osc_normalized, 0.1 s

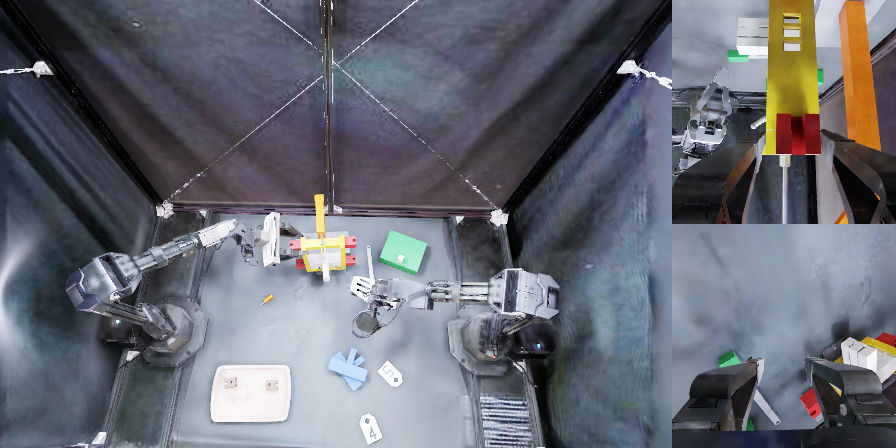R 123 -97 68, 23 39 -89, 25 86 44, 39. L 217 76 198, 7 -77 -64, 100 9 0, 42. Camera -241 -32 1236, 45 1 -89, 2 -100 0

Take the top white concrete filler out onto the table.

[0.007, 0.059, 0.008, 0.177, 0.050, -0.084, -0.35, 0.000, 0.000, 0.000, 0.000, 0.000, 0.000, 0.98]
